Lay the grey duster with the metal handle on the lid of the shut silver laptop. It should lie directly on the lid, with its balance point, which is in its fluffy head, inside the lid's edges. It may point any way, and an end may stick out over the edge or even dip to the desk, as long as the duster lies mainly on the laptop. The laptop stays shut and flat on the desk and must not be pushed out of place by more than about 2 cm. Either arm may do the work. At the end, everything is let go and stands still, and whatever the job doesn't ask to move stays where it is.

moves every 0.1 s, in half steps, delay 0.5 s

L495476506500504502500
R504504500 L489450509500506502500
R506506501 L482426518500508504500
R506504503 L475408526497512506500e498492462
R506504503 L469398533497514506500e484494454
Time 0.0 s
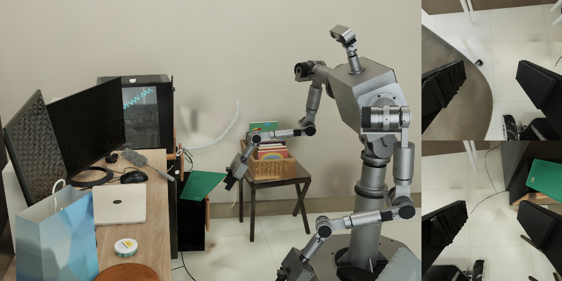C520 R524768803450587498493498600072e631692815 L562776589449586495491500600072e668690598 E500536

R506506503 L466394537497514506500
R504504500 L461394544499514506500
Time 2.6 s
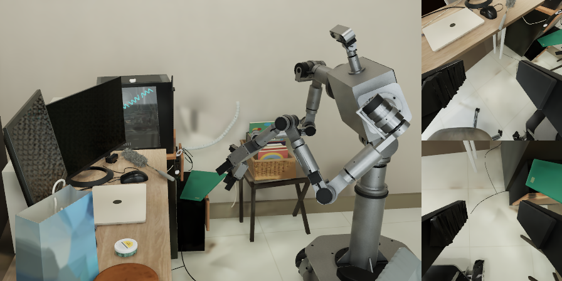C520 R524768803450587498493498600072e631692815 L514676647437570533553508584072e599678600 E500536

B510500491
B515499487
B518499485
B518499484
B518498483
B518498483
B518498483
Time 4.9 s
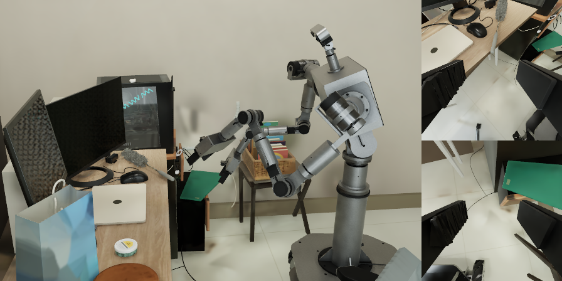C520 R517768826450587505507498600072e625692822 L486676672442570542564508576072e563678614 E500536

B518498483
B519498483
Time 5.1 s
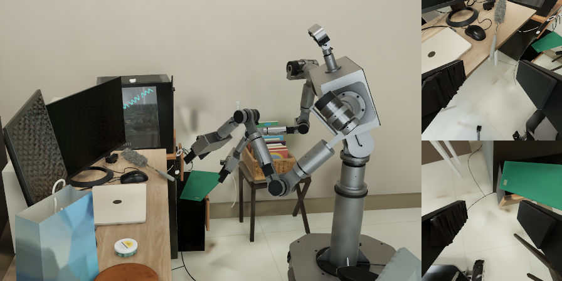C520 R516768828450587506508498600072e624692823 L483676675443570543566508575072e559678615 E500536

B519498483
B519498483
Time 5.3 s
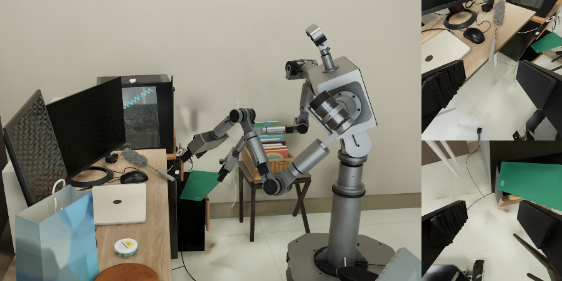C520 R516768830450587506509498600072e624692824 L480676678443570543566508574072e556678617 E500536

B519498483
B518498483
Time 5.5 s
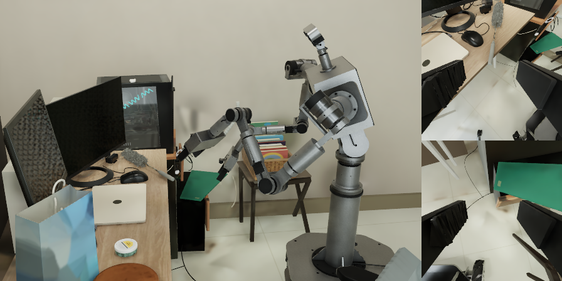C520 R515768833451587507511498599072e623692825 L477676681444570544568508573072e552678619 E500536

B518499483
B518499484
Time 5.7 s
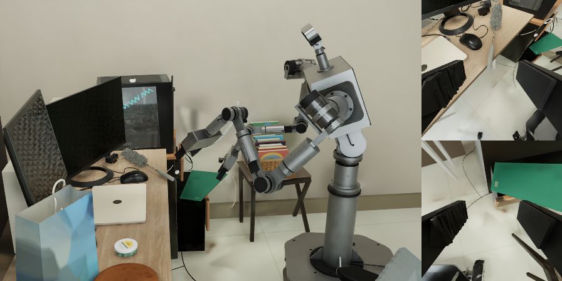C520 R515768837451587508513498599072e622692826 L474676685445570545569508572072e547678622 E500536

B518499484
B519498484
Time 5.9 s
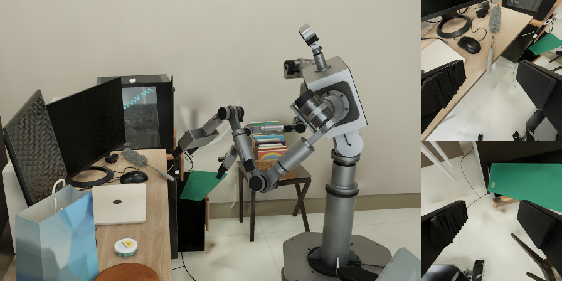C520 R514768839451587509514498599072e622692827 L471676688445570546570508571072e544678624 E500536

B519498483
B519498483
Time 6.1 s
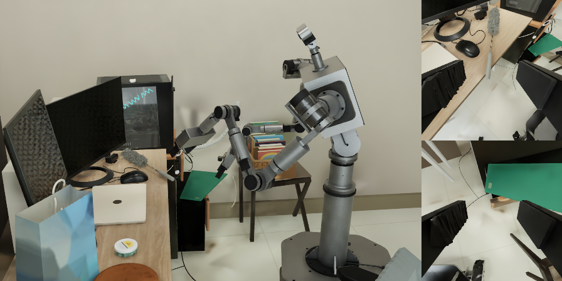C520 R514768842451587510516498599072e621692828 L468676692446570547571508570072e539678627 E500536

B518498483
B518498483
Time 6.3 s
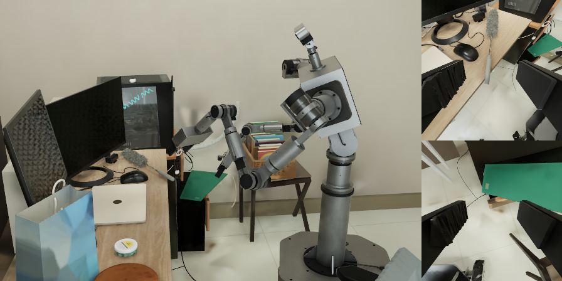C520 R514768844451587510518498598072e621692829 L466676695447570548572508569072e536678628 E500536

B513499488
B509499493
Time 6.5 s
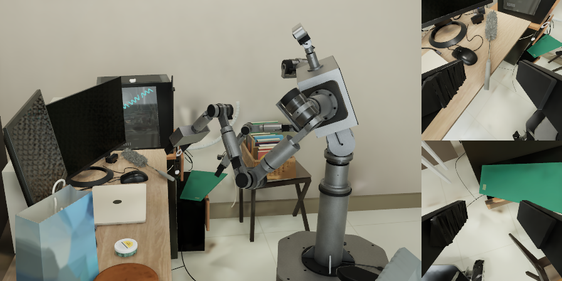C520 R513768848451587511519498598072e620692830 L462676699448570549574508567072e532678631 E500536

hold
hold
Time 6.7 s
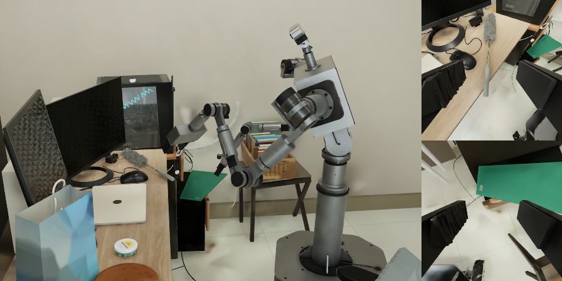C520 R513768850451587512521498598072e619692831 L460676702449570549574508566072e529678633 E500536

hold
hold
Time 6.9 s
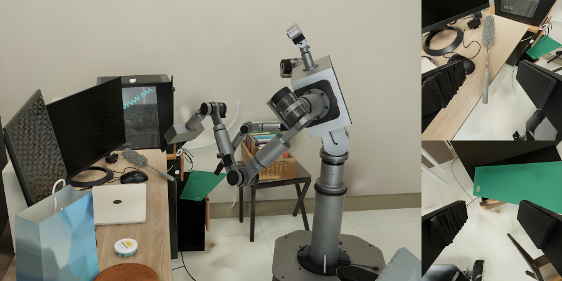C520 R513768853452587513523498597072e619692832 L457676707449570550576508565072e525678636 E500536

hold
L481510516
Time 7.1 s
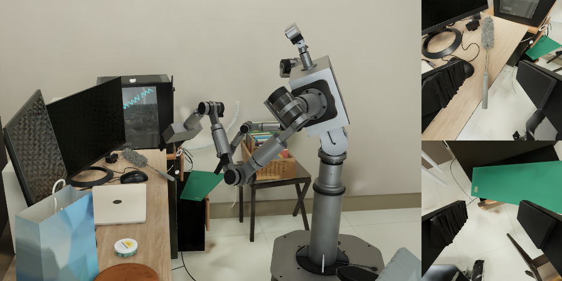C520 R513768854452587513523498597072e619692833 L457676708450570551576508564072e523678637 E500536

L462520533
L444530546
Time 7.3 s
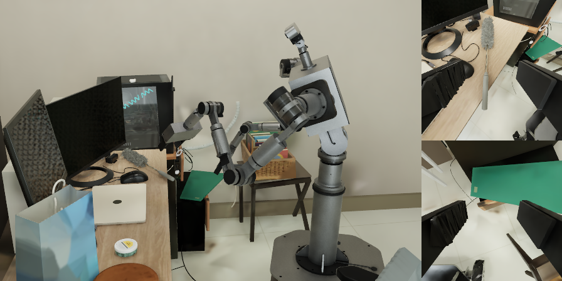C520 R513768854452587513523498597072e619692833 L456676708450570551576508564072e523678637 E500536

L431534560
L424540565498502500500
L420542568
L427536562
